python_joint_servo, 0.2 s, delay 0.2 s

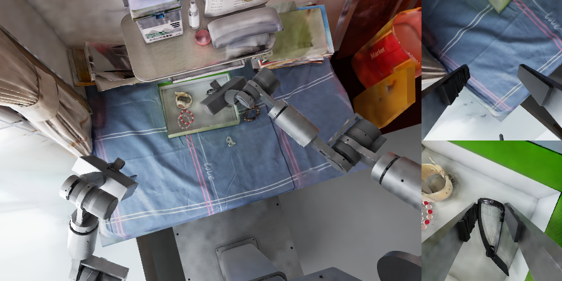R joints 140 -92 -109 -37 2 60 9, 628 -66 46, 46 19 -87, 38 -92 0, 37. L joints 65 88 -67 -110 -10 122 5, 403 303 172, 17 -20 -97, -74 -67 0, 70. Camera 225 65 1198, 19 -6 -98, -27 -96 0
right.servo_j([2.449, -1.604, -1.894, -0.642, 0.038, 1.048, 0.159])
right.gripper.move(0.037)
left.servo_j([1.136, 1.529, -1.176, -1.921, -0.170, 2.121, 0.083])
left.gripper.move(0.070)

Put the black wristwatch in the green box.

right.servo_j([2.448, -1.605, -1.896, -0.616, 0.038, 1.022, 0.161])
right.gripper.move(0.000)
